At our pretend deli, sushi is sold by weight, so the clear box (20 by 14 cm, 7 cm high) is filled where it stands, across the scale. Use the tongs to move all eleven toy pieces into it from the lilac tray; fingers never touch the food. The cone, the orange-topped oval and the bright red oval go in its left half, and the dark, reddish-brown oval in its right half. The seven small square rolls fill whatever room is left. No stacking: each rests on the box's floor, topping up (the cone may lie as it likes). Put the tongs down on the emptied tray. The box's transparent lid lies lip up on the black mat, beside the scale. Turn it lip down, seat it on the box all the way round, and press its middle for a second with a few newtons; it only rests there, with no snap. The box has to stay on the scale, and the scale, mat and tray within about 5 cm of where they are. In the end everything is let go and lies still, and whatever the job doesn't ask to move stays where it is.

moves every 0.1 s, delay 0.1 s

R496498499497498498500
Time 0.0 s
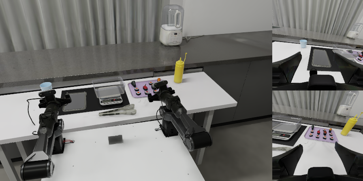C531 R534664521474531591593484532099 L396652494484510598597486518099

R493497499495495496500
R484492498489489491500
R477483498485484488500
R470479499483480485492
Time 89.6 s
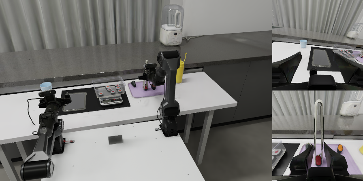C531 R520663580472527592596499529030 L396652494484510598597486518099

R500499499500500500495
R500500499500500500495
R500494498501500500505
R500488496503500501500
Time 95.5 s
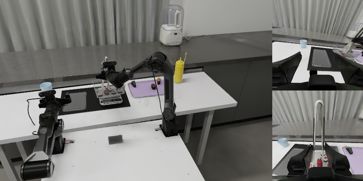C531 R456641548462521590592507538037 L396652494484510598597486518099

R541458511508501510500
R550470520510499507500
R552480524512497503500
R552495529511496499500
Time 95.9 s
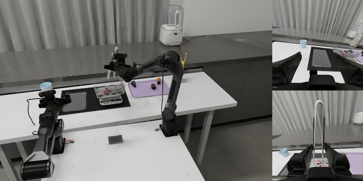C531 R470627552462508592592514536037 L396652494484510598597486518099

R550505532509496495500
R546515535504497493500
R544521537501499492500
R541530540496502492500
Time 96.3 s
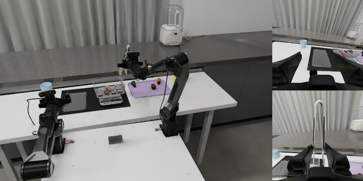C531 R487628564460502592591506540037 L396652494484510598597486518099

R540536542493505492500
R532545540490506493500
R527548537489508495500
R518537528492507498500
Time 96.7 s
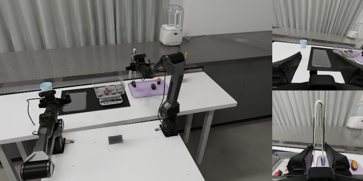C531 R499641575463514592593498538037 L396652494484510598597486518099

R513525520494506501500
R509510513498505503500
R508501509500504504500
R508496507501504504500
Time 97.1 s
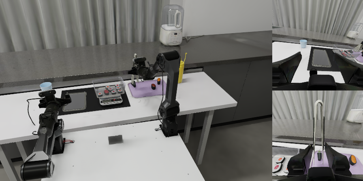C531 R501651579466522591593497536037 L396652494484510598597486518099

R508494506501504504500
R508494506501504504500
R508494506501504504500
R507495505501504504500
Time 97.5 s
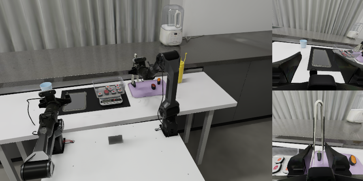C531 R501651580466522591593497535037 L396652494484510598597486518099

R505497503501503503500
R503497502501502502500
R501498501
hold
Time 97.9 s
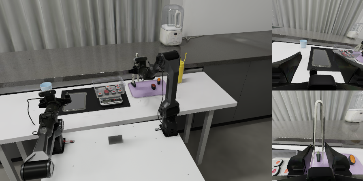C531 R503650581468521592594499533037 L396652494484510598597486518099

hold
hold
hold
R498502505
R496504511
